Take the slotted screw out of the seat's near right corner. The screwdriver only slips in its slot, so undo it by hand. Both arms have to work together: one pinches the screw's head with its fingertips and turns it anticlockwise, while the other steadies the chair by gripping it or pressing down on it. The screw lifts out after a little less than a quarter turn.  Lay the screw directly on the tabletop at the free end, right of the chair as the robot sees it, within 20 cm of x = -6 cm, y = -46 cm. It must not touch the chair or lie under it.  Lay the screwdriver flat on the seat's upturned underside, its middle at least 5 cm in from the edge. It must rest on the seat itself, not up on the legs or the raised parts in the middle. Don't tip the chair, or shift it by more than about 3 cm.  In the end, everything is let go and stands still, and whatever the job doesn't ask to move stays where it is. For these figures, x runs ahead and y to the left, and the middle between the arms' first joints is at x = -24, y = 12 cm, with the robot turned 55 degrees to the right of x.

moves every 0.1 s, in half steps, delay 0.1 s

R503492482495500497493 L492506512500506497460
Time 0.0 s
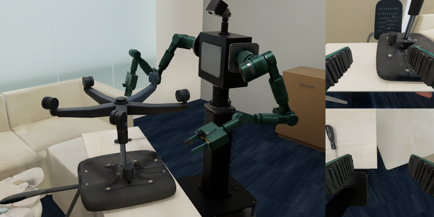C519 R438671791476596489468503595080e489649831 L531665584412535468466499594080e664647630

R511484463489498493493 L483512527499510493460
R516472438481496490500 L474518544497518490460
R519462420476496486500 L466524556497526487469
R523454399470496483500 L458530568496532483481e466514396
R526448386466496481500 L452534578495534481492
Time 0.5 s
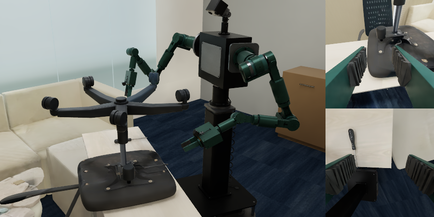C519 R441664776485595473468521593074e486647820 L525670594411543482482504598032e660649617

R527444382464496478500e489480426 L451534579494536479500
R527444382462494479500e495480431 L449534580494538479500e406516391
R526444383462494479500 L450534577494538479500
R527444382462496479500 L450534577494538479500
R527444382462496479500 L450532577496538480500
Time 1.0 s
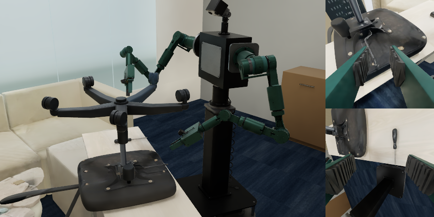C519 R447650744504582442474556578074e485642800 L511680616421560510519509598029e636653591

R527444385462494479500 L450530575496536480500
R527444388462494479500 L451528573495534481500
R527444388464496478500 L455528571493534482500
R527448388465496479500 L458528568493532482500
R528450389466496481500 L458526565493530482500
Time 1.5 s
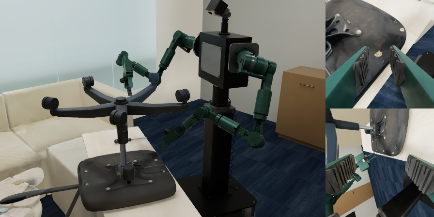C519 R453635713520555419486584553074e491637781 L499689636441575530552507585029e603652582

R529452391470496483500 L459524564495528484500
R529454393472496484500 L460524561495526484500
R529458396472496484500 L464524558493526485500
R529460396475496485500e520486474 L468524555491524486500
R529464399477496488500e513488481 L472524551489522486500
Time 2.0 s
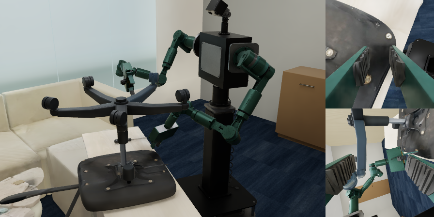C519 R460623683529527408499596528074e499631767 L489697652462585538574502568029e576647588

R528470402481498490500 L476522546486520486500
R530478403485498491500 L479520538487518487500
R532484404486498493500 L481518534487516490500
R533494408493498495500e500480484 L485514523489510493500
R535502410e492478491 L491508518493508495500
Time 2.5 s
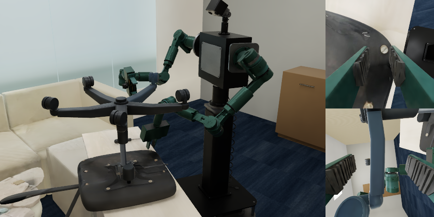C519 R468618656533511406507599514074e503625759 L483703662479592533584500554029e559641600

R529504422 L498504510495504497500
R527502432 L501500504
R521500449
R515498465e489486499
R507498484e491498505
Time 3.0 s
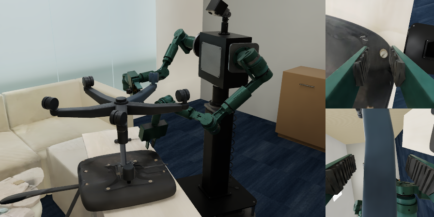C519 R475619638533510406507599513074e502618755 L483704663482593531586500551029e555639603

hold
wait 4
L500502500
L501504502499500498500
L501506502496500498500
L503508503495500497500
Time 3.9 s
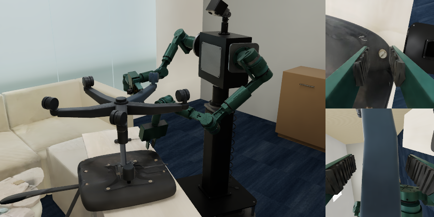C519 R475619637533510406507599513074e500617756 L483704664482594530586500551029e555639604

L501504502
L501504502496500498500
L503508500495500497500
L504508502495500497500
L504508502495500497500
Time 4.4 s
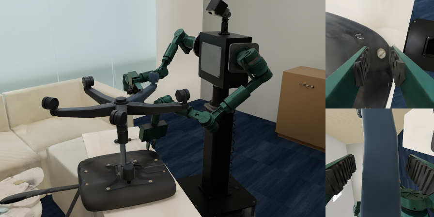C519 R475619637533510406507599513074e500617756 L484706664485595526586500552029e553638607

L504508502495500497500
L501504502
L501502502496500498500
L503504500
L500504500
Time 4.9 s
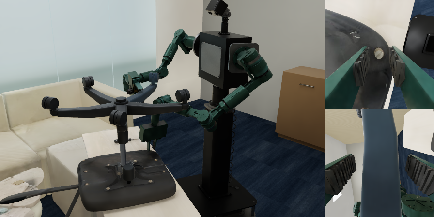C519 R475619637533510406507599513074e500617756 L485708665487597521586500551029e552637609

L500504500
L500504500
hold
L500504500
L500504500
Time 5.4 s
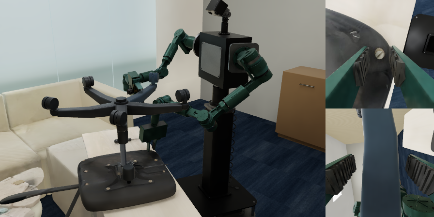C519 R475619637533510406507599513074e500617756 L484709664487597521585500552029e552637610

L500504500
L501504502
L500504500
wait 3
L502498499
hold
hold
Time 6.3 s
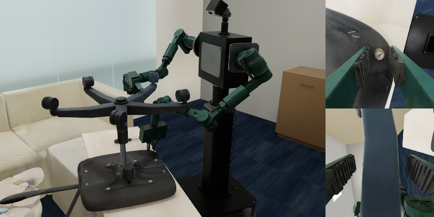C519 R475619637533510406507599513074e500617756 L484709665487597521585500552028e552638610

hold
R500500500500500500460 L500500500500500500472
R502500499500500500460 L500500500500500500472
R500500500500500500460 L500500500500500500482
R500500500500500500460 L500500500500500500489
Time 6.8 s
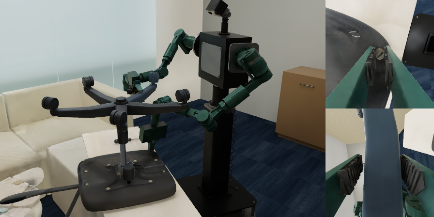C519 R475617637533509406506599512041e500617756 L484709664487597521586500552012e552638610

R500502500500500500460 L500500500500500500489
R500504500500500500461 L500500500500500500489
R500504500500500500461
R500504500500500500461
hold
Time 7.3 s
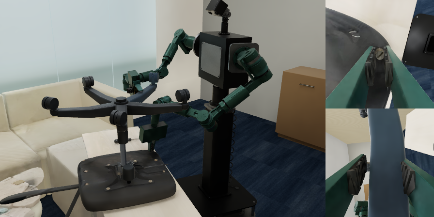C519 R475617637533508406507599511040e500617755 L484709664487597521586500552012e552638610

hold
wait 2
L500500500500490500490
L500500500500482500490
L502500499500472500490
L500500497500460500490
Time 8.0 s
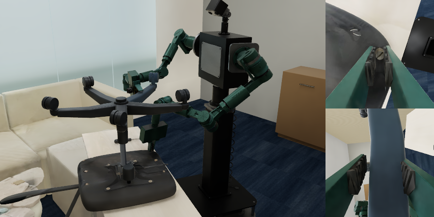C519 R475617637533508406507599511040e500617755 L484709664485597520580500560012e553639610

L500502497499452498490
L500502500499446498490
L500500500500446500490
L502500499500446500490
L502502499498446501490
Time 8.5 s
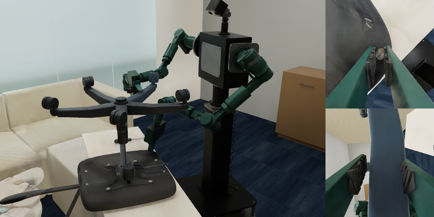C519 R475617637533508406507599511040e500617755 L484709664478597511541500591012e557643616

L500500500498446501490
R500504500 L500500500500446500490
L502500499499446498490
L500500500499446498490
L500500500500446500490
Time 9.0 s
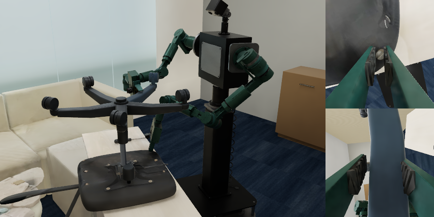C519 R475617637533508406507599511040e500617755 L484709664476597496483500599012e558644627

L500498500500452500490
R501504502 L500498500500458500490
L500498500500466500490
L501498502500478500490e487488500
L500492500500490500490e486490489
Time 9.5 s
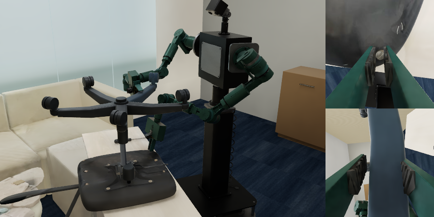C519 R475617637533508406507599511040e501617755 L484709664479597488451500587012e557643634

L499486498
L500486500
L500486500
L500492500
Le494496489
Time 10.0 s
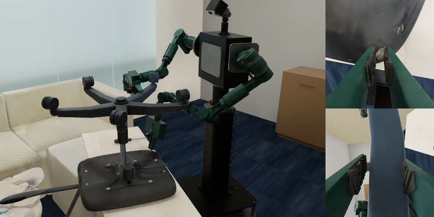C519 R475617637533508406507599511040e501617755 L485706664480597487448501586012e556642633

Le494496489
hold
hold
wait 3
R500504500503500500537 L495498507498506504490
R498504501503500500537 L490498513498510507490
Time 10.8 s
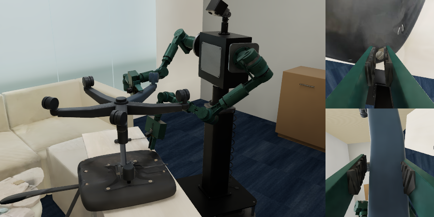C519 R475617637533508406507599511042e500617756 L485706664480597487449500586012e555641632

R498504501500500500532 L484496521498516510490
R500500500500500500521 L482494528496524511490
R494498518500500500509e488522523 L477494535496528514490e495496491
R488496536e484536534 L473492540496532517490e494496487
R477498563 L473494540496534517490
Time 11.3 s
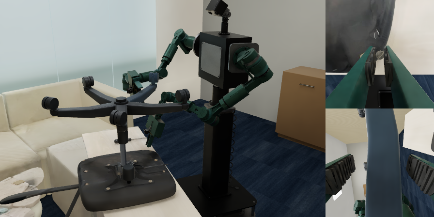C519 R474618639533510406506599512076e499620759 L480705671467594490468499595012e555641631

R469496585 L472498541496534517490
R463508603504502505500 L472502541497534515490
R462516614508504509500 L472504541499534514490
R468546612517506517500 L471508544499534511490
R472570605523510525500e483556586 L471512544500534510490
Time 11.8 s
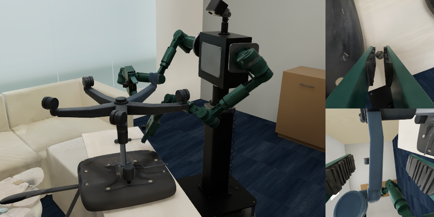C519 R465620665531515406501599517076e496633773 L471705683452588502501499600012e554641630

R476586597528512531500e491554587 L471514544502536509490e487488490
R479596592533512537500 L473518543502536509490e484486493
R483600586534512539500 L470518543502536509490
R484604585536514541500 L471522544502536509490
R486606581537516542500 L475530536502530506490
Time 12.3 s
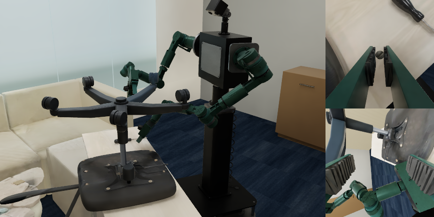C519 R459643690509548413474586545076e495646794 L464710695448583521536499593012e552638629

R487608578538514544500 L480536532501526504490
R488608577540514545500 L490534519503514503490
R488606577540516545500 L498532507
R490606576538514544500 L500530503
R490606576537514542500 L501524502
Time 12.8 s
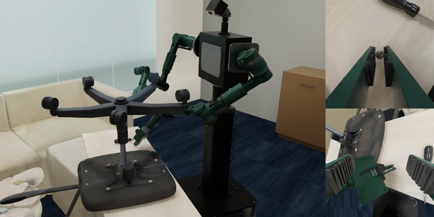C519 R455675714468574441453542578076e506656811 L460719700449581529549499587012e551637636

R490604573536514541500 L501518502
R493602570533512537500 L501512502
R496596558527510530500 L501508502
R497592547522508523500 L501506502
R500578528513504515500 Le490490498
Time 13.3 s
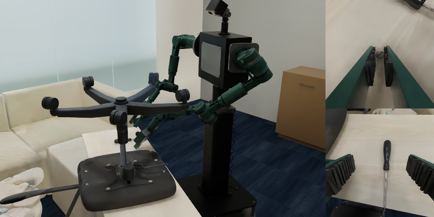C519 R452699730440572465455505589076e521662819 L460722700449581530549499587012e552637639

R502564512505502506500 Le488490495
R501546504
R500532500
R500516500
hold
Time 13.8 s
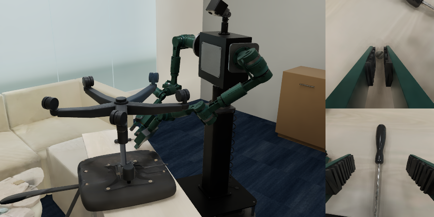C519 R452713732436570469456499590076e527663821 L460723701449581530550499587012e551636638

hold
hold
R500502500500500500464 L500500500500500500524
R502506499500500500464 L500500500500500500524
R502510499500502500474 L499500498500500500518
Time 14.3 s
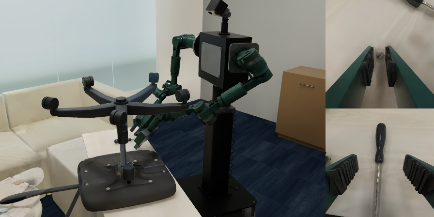C519 R452713732436570469456499590055e527663821 L460723701449581530550499587028e551636637

R503512500500504500485 L499500498500500500507
R504516499 L506480498
R504518499500504500500 L511462494
R504516499 L525444480498498501500
R504516499500502500500 L542430473
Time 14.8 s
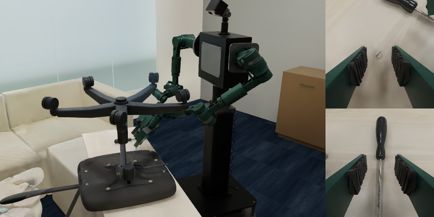C519 R454717732435570471458499591040e530663819 L463717700449581530549499587035e551637630

R503514500 L567434453500494503500e523520396
R502514499500502500500 L591442438501488504500
R502512499 L601454430501488507500
R502508499 L605462432501488507500
R500508500 L606466431501486504500
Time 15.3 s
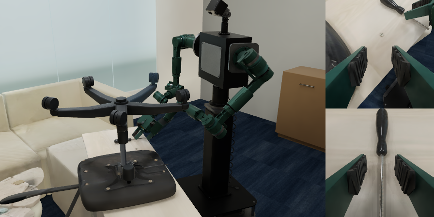C519 R454721732435570472460499591040e531663818 L485700687444578526542500591035e561644606

R500506500 L607466435502486506500e598542449
R500504500 L594470441501488504500e595538461
R500504500 L585476449503490503500
L562482462503492503500
L545488473
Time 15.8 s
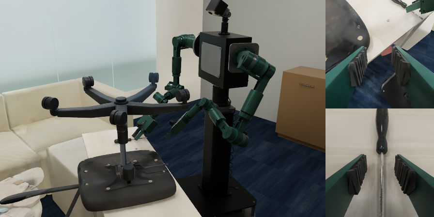C519 R454722732435570472460499591040e531663818 L510691672437575521532500595035e582652594

L523494487
L505500496e514506504
Le509506508
hold
hold
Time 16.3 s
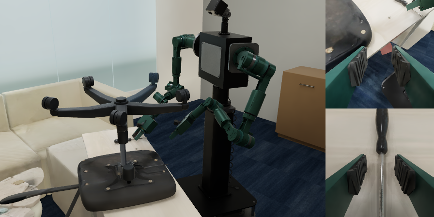C519 R454722732435570472460499591040e531663818 L514690669437575521531499595035e587653592

hold
R500500500500502500460
R500500500500502500460
R500500500500500500470
R500500500500500500481
